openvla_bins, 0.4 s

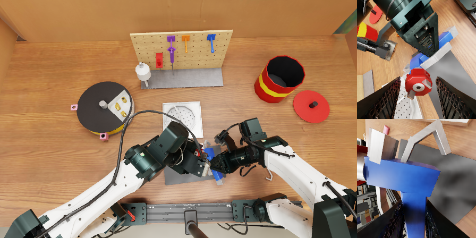R 122 162 724, -70 36 61, 61 -14 78, 28. L 59 114 674, 65 10 75, -29 95 12, 57. Camera 801, -1 -34 -94

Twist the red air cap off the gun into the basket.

128 128 128 128 128 128 0 128 128 128 129 129 129 37
